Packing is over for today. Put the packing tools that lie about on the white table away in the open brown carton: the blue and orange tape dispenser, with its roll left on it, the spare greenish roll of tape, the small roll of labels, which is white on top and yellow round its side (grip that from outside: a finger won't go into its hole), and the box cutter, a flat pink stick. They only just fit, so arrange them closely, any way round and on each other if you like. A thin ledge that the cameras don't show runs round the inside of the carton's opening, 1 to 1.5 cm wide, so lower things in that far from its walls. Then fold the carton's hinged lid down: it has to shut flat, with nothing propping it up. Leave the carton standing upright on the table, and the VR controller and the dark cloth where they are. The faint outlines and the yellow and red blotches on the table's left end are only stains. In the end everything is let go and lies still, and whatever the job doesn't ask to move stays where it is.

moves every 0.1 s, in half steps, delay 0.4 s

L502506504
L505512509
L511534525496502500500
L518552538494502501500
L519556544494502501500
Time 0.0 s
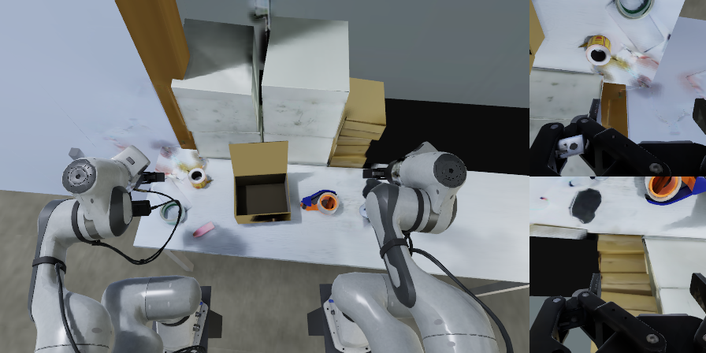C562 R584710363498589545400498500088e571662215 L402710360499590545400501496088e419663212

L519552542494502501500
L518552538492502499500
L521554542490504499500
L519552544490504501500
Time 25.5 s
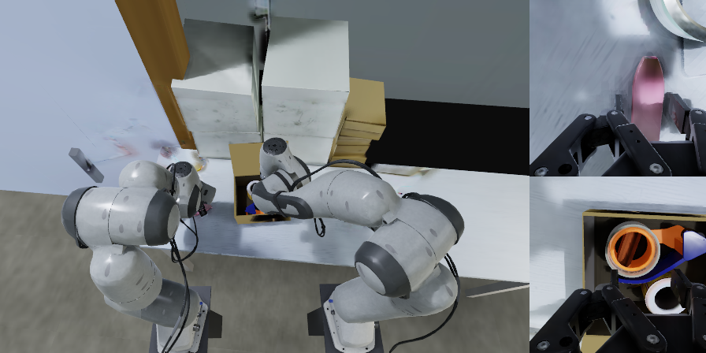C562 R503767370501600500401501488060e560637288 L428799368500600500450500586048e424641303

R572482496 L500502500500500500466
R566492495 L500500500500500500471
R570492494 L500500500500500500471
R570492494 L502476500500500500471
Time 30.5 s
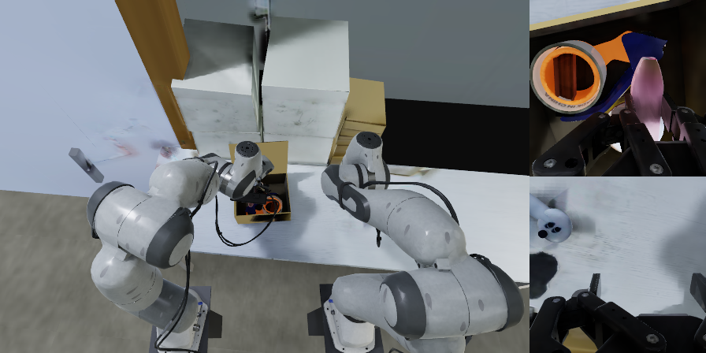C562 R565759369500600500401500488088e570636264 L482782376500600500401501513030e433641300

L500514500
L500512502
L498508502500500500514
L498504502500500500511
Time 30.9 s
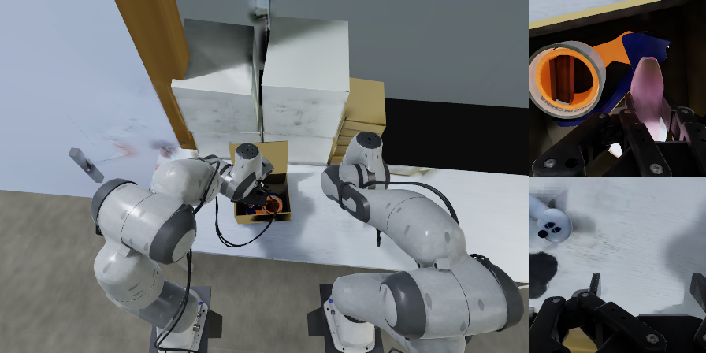C562 R565759369500600500401500488088e570636264 L482785376500600500401501513030e434642302

L498504500500500500511
hold
hold
hold
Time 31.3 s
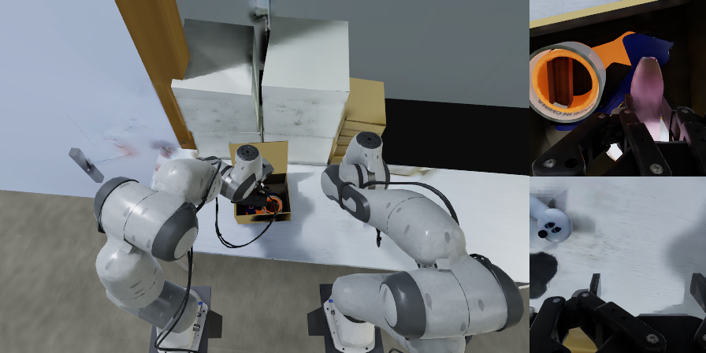C562 R565759369500600500401500488088e570636264 L482787376500600500401501513033e435643303

L500476500
L500452500
L485430496
L471428493
L449450490500498500491
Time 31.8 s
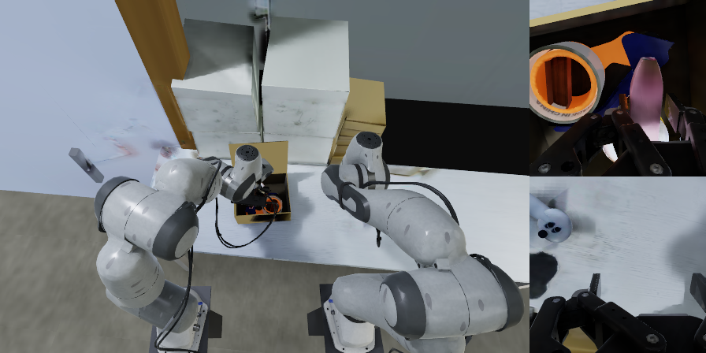C562 R565759369500600500401500488088e570636264 L482787376501600500401501513041e435643303

L438468489500496500491
L434486487500494500494
L434486487
L432492487498496500500
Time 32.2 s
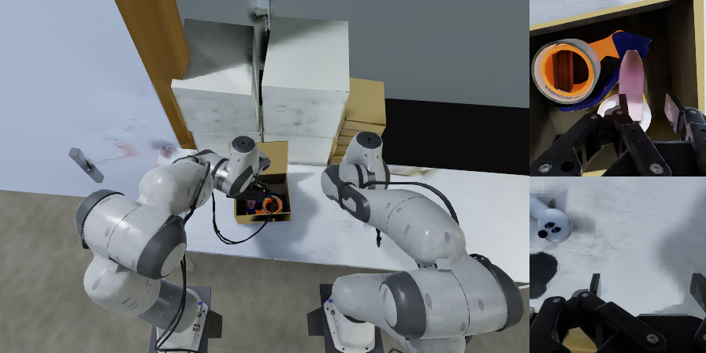C562 R565759369500600500401500488088e570636264 L479775376500600500401500513041e431639294

L430496488
L432498489500496500500
L432500487500494500500
L430502488
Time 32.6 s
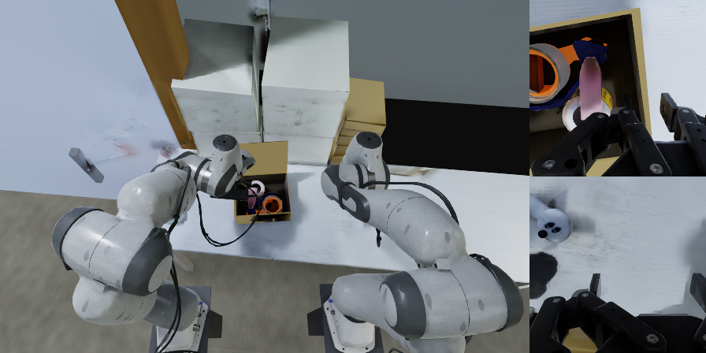C562 R565759369500600500401500488088e570636264 L464769374500600500400500509031e425636285

L430504490500496500500
L432504489
L432504487502496500500
L432506489
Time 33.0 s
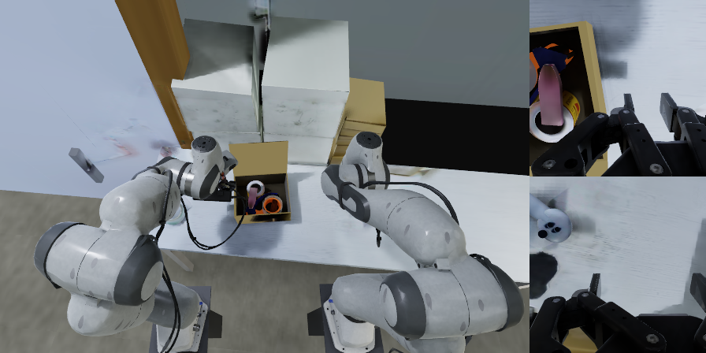C562 R565759369500600500401500488088e570636264 L449769372500600500400500506031e421636279

L430506490500496500500
L430506490500494500500
L432504489
L432506489500496500500
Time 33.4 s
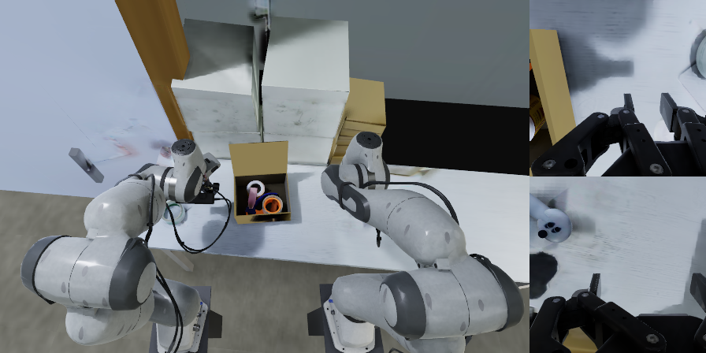C562 R565759369500600500401500488088e570636264 L435770370500600500400500502031e418635275

L432508489
L431508492500496500500
L432510489
L432514489500496500500
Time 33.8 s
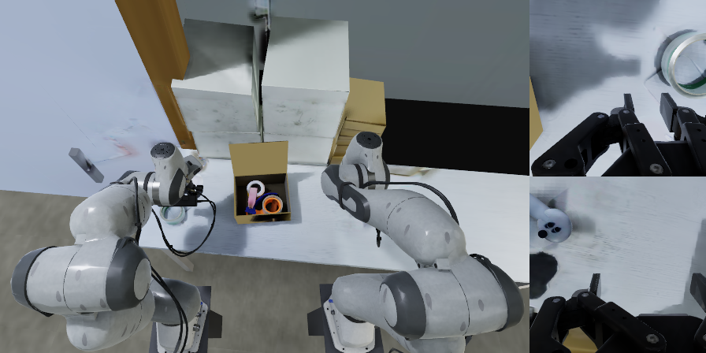C562 R565759369500600500401500488088e570636264 L420771368500600500400500499031e416635273

L433516491
L441518493500498502500
L453518495
L463516496
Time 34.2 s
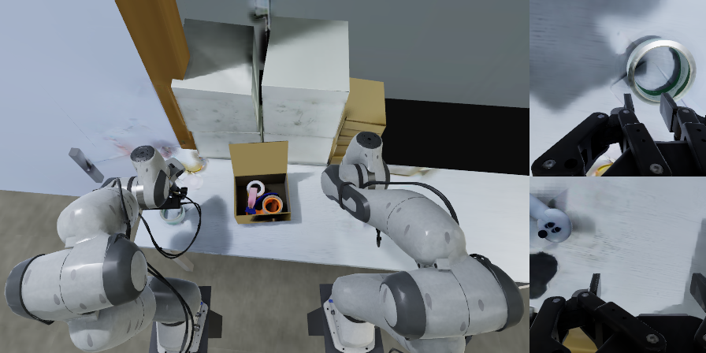C562 R565759369500600500401500488088e570636264 L406772366501600500400501496031e414635273

L478510498
L484512500
L488516499
L486520498
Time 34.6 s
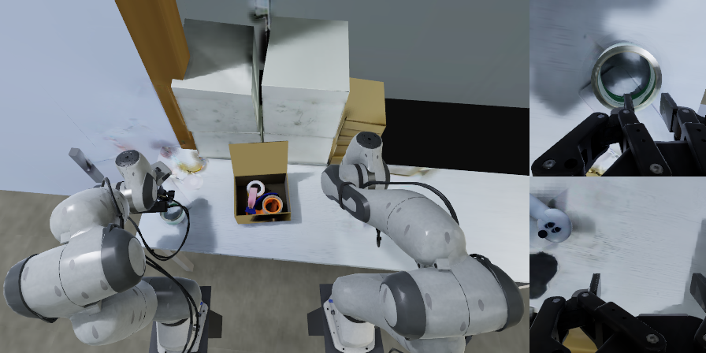C562 R565759369500600500401500488088e570636264 L395775364500600500400500494031e413636275

L490516499
L492512499
L492512499
L490514499
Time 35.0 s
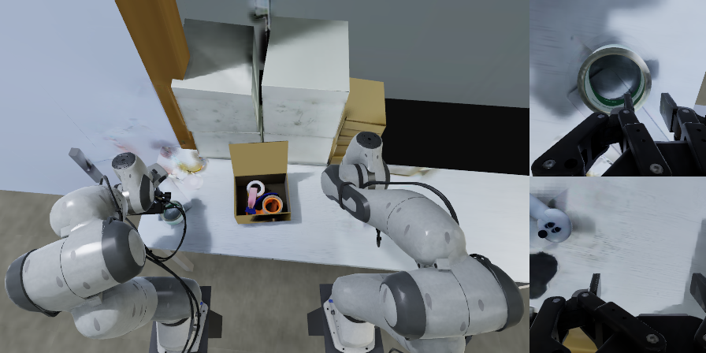C562 R565759369500600500401500488088e570636264 L391778364500600500400500494031e413636278

L492512501
L496506500
hold
hold
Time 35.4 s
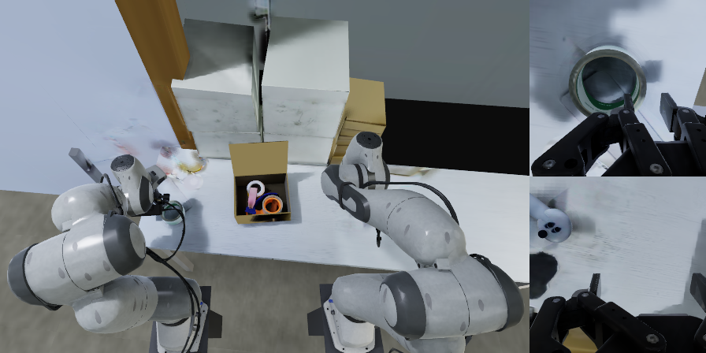C562 R565759369500600500401500488088e570636264 L389781364500600500400500494031e412636281

hold
hold
L500530498
L500560498
